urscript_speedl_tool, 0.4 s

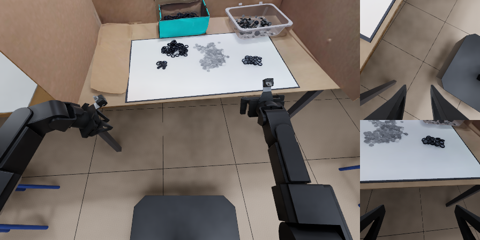R 302 513 388, 10 53 84, 99 -14 -3, 99. L -270 522 281, 45 85 28, 53 0 -85, 34. Base. Camera 590, 0 87 50, 100 0 0

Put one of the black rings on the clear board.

speedl(in_tool([0.000, 0.000, 0.000, 0.00, 0.00, 0.00]), a=5) # right
rq_move(2) # right
speedl(in_tool([0.000, 0.000, 0.000, 0.00, 0.00, 0.00]), a=5) # left
rq_move(165) # left
set_base([0.049, -0.001, -0.035])
